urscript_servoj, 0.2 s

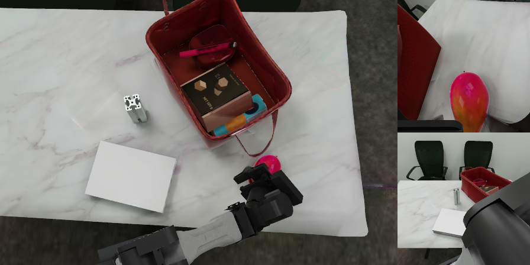R joints -86 104 57 -2 -32 0, 120 -399 33, 57 -51 -64, -82 -41 -40, 74. Camera 29 -213 1207, 22 -7 -97, -30 -95 0
servoj([-1.4986, 1.8223, 1.0005, -0.0295, -0.5651, 0.0011])
rq_move(0)

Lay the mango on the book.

servoj([-1.4968, 1.8609, 1.0353, 0.0033, -0.5652, -0.0093])
rq_move(2)
